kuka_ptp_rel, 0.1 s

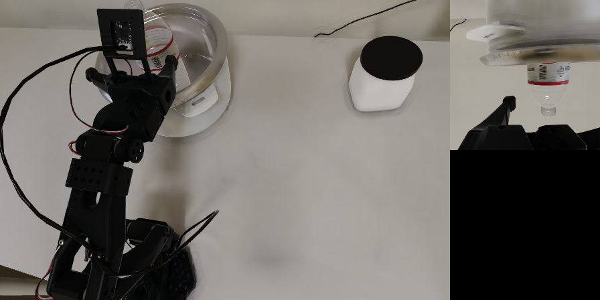R joints -1 -53 38 27 90, 240 5 216, 97 0 -23, 1 100 4, 98. Camera -8 -183 473, 43 24 -87, 19 -97 -17

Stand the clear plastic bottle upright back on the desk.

PTP_REL {A1 -0.51, A2 3.10, A3 -0.76, A4 -2.36, A5 0.02}
GRIP(98.8)
